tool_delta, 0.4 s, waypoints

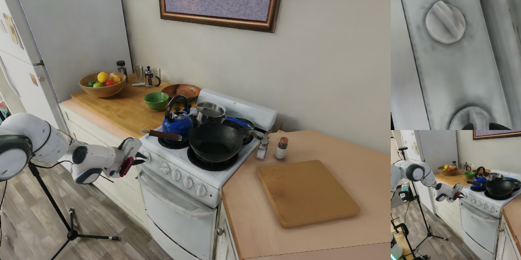R -256 719 800, 49 62 62, -55 77 -33, 21. Camera 688, 0 56 83, 100 0 0

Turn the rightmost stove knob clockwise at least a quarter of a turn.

R556503457489499450519
